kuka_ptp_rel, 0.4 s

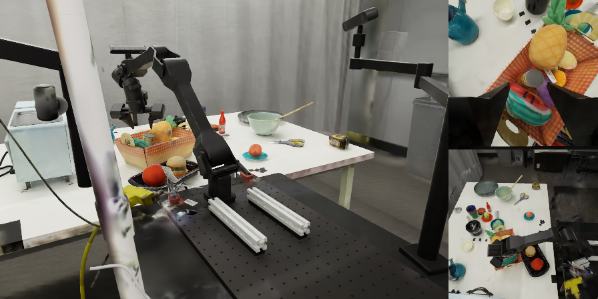R joints 9 132 114 -52 17 38, 530 35 145, 37 -23 -90, -53 -84 0, 64. Camera -684 375 477, 82 -47 -33, -50 -87 -1

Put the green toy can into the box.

PTP_REL {A1 0.62, A2 -0.85, A3 2.51, A4 -3.57, A5 0.22, A6 0.61}
GRIP(64.5)
